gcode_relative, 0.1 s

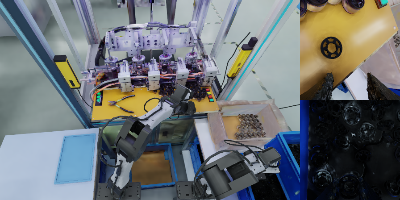R 75 -475 135, 0 -48 -88, -100 -1 0, 23. L 374 -192 231, 25 -67 -70, -41 -73 55, 39. Camera -96 46 1015, 57 -1 -82, -2 -100 0

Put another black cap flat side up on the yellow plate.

T1 G91 G1 X7.4 Y10.3 Z15.5 A1.8 B-2.6 C-0.3 S18.5
T2 G91 G1 X-4.4 Y1.4 Z0.6 A-5.8 B2.4 C-0.6 S38.6
